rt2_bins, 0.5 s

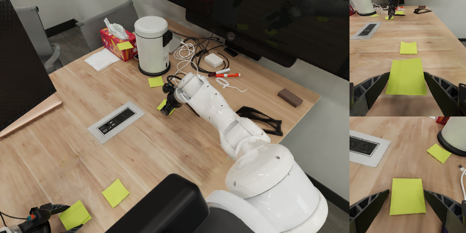R 558 -464 20, 57 6 -82, 28 -95 12, 79. L 383 108 59, 0 -74 -67, -100 0 0, 74. Camera 9 12 815, 46 -44 -77, -69 -73 0

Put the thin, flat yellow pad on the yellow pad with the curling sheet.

0 130 121 126 134 130 128 0 128 128 128 128 128 128 37
